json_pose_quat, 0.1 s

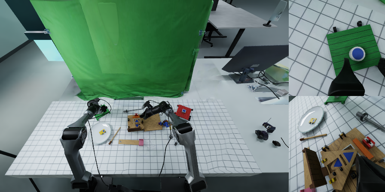R 440 4 76, 2 77 -64, 86 -34 -38, 0. L 490 357 65, 46 21 -86, 42 -91 0, 57. Camera -58 -43 899, 65 2 -76, 2 -100 -1
{"right": {"position": [0.440, 0.004, 0.076], "rotation": [0.364, -0.790, -0.442, -0.218], "gripper": 0.000}, "left": {"position": [0.490, 0.357, 0.065], "rotation": [0.056, -0.943, -0.206, -0.254], "gripper": 0.057}}

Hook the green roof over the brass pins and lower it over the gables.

{"right": {"position": [0.440, 0.003, 0.076]}, "left": {"position": [0.501, 0.362, 0.050], "rotation": [0.057, -0.943, -0.206, -0.257], "gripper": 0.050}}
